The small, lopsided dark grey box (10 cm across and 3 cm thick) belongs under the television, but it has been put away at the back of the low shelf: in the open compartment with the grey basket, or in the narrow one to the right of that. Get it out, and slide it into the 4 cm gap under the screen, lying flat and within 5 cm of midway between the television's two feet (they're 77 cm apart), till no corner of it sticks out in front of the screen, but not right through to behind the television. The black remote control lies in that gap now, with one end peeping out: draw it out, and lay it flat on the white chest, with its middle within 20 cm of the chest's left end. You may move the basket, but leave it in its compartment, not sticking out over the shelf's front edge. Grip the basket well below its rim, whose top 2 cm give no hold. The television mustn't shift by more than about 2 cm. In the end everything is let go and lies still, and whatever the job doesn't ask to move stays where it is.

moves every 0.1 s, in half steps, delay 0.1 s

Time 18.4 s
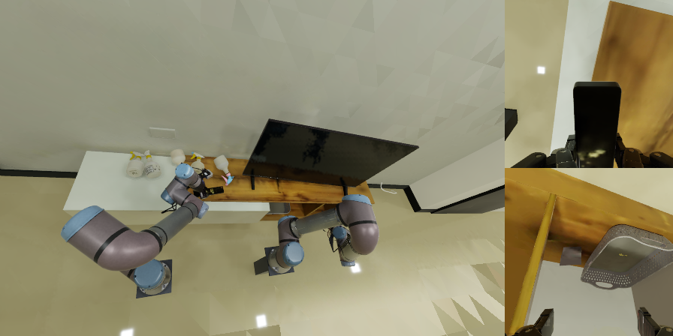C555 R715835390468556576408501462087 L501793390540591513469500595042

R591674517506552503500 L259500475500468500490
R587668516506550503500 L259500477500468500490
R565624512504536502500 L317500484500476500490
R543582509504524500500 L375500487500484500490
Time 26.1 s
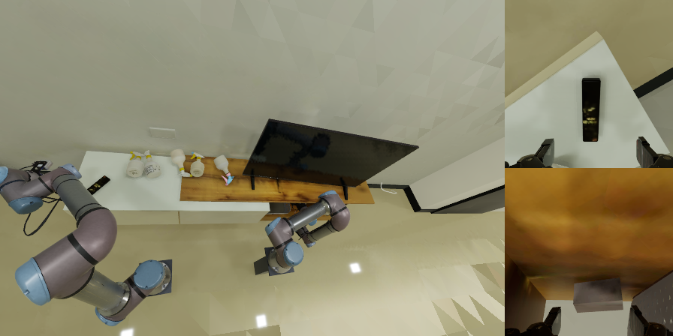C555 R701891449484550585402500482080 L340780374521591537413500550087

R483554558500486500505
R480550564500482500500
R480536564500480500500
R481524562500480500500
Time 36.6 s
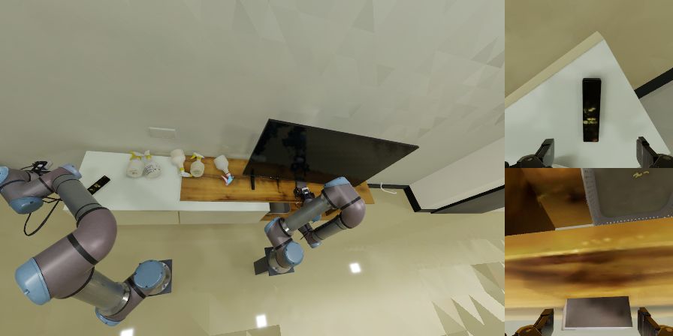C555 R680816429504550586400500505087 L341780374521591537413500550087

R504502470500484500460
R502500498500492500460
R499500522
R498500548500498500460
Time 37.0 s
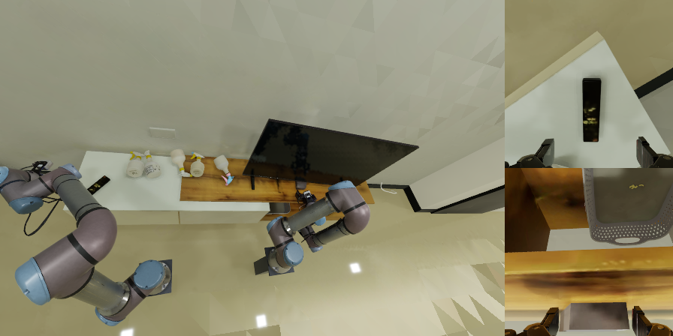C555 R681817426498550586400500498064 L341780374521591537413500550087

R498500570500498500460
R496502584500500500468
R497502592500500500471
R498502586500500500476
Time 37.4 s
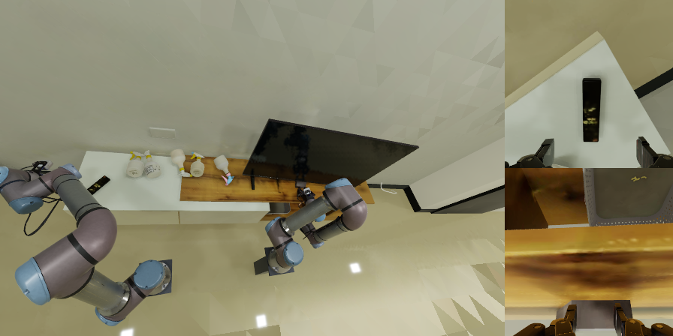C555 R681817434498550586400500498031 L341780374521591537413500550087

R499504578500500500487
R497502556
R498502536
R498502520
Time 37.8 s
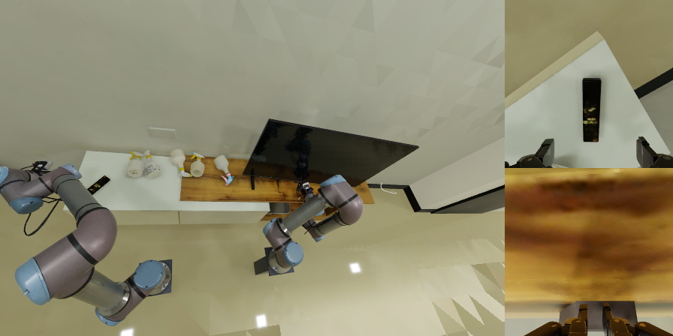C555 R681817442498550587400500498018 L341780374521591537413500550087

R499504510
R499504506
R500504504
hold
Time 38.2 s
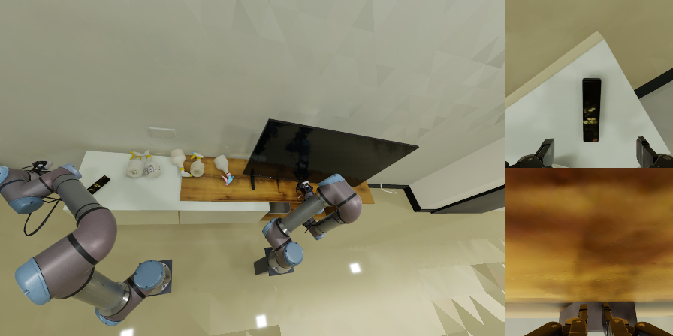C555 R680817444498550586400500498018 L341780374521591537413500550087

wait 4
R501498488
R501496476
R500488448500500500540
R501480426502500500540
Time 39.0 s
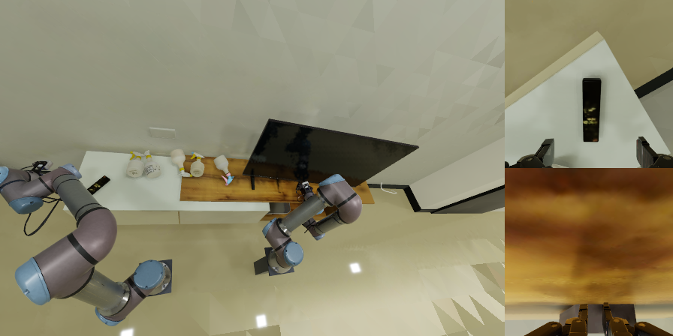C555 R680817442498550586400500498018 L341780374521591537413500550087

R501470403502500500540
R501462387502500500540
R500458381502500500540
R500454381500500500540
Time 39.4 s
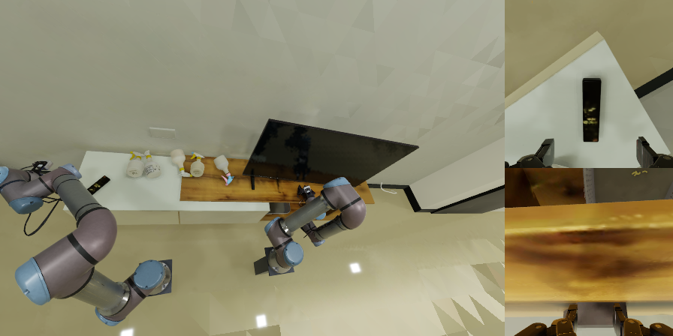C555 R681814430498550587400500498054 L341780374521591537413500550087

R500460399500500500534
R502466418500500500530
R500476446500500500525
R500486466500500500514
